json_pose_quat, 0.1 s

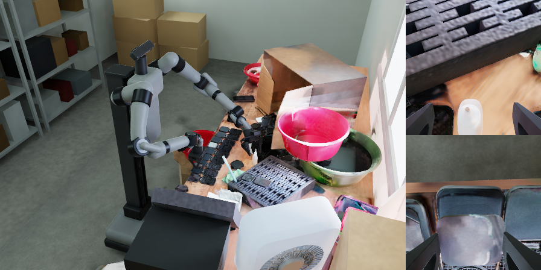R 294 -40 44, 0 1 -100, 1 100 1, 47. L 572 116 80, 49 -59 -64, -77 -63 0, 60. Camera 829 -1456 1272, -28 78 -56, 94 34 0
{"right": {"position": [0.294, -0.040, 0.044], "rotation": [0.002, 0.003, 1.000, 0.007], "gripper": 0.047}, "left": {"position": [0.572, 0.116, 0.080], "rotation": [0.181, 0.819, -0.388, 0.382], "gripper": 0.060}}

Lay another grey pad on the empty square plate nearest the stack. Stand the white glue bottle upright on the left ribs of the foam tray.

{"right": {"position": [0.293, -0.038, 0.038], "rotation": [0.004, 0.003, 1.000, 0.004], "gripper": 0.043}, "left": {"position": [0.573, 0.114, 0.069], "rotation": [0.184, 0.818, -0.385, 0.385], "gripper": 0.062}}
